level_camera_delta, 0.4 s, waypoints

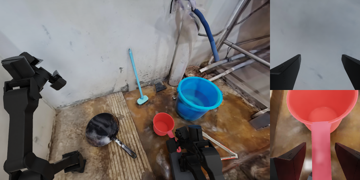R 239 710 228, -31 78 53, 92 12 36, 45. L -417 341 442, -26 23 94, -52 -85 6, 63. Camera 796, 0 76 65, 100 0 0

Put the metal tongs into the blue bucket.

R523446505490510492516 L500500500500500500501
